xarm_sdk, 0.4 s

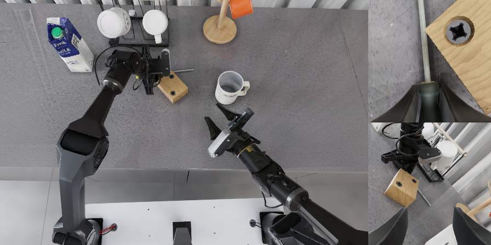R 309 -103 142, 84 52 -19, 51 -59 63, 48. L 521 83 18, 35 -26 -90, -94 -7 -34, 21. Camera 66 1 789, 33 -2 -94, -3 -100 1
right.set_servo_cartesian([309.2, -103.2, 142.1, 106.6, -49.1, 109.0])
right.set_gripper_position(409)
left.set_servo_cartesian([521.0, 83.2, 17.6, -159.2, -15.6, -91.5])
left.set_gripper_position(183)

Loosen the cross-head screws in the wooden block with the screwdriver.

right.set_servo_cartesian([309.2, -103.2, 142.0, 106.5, -49.2, 109.1])
right.set_gripper_position(408)
left.set_servo_cartesian([516.7, 78.7, 48.2, -159.3, -17.0, -87.8])
left.set_gripper_position(0)
